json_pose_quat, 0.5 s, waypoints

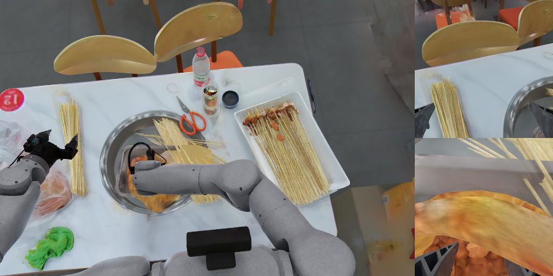R 404 192 -7, 41 4 -91, -4 -100 -6, 36. L 457 430 233, 79 -20 -58, -25 -97 -2, 83. Camera 9 17 1285, 35 -2 -94, -10 -100 -1
{"right": {"position": [0.404, 0.192, -0.007], "rotation": [0.025, -0.978, 0.028, -0.206], "gripper": 0.036}, "left": {"position": [0.457, 0.430, 0.233], "rotation": [0.051, 0.880, -0.119, 0.456], "gripper": 0.083}}

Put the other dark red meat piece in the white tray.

{"right": {"position": [0.405, 0.192, -0.011], "rotation": [0.023, -0.977, 0.024, -0.210], "gripper": 0.037}, "left": {"position": [0.457, 0.430, 0.232], "rotation": [0.052, 0.880, -0.119, 0.457]}}
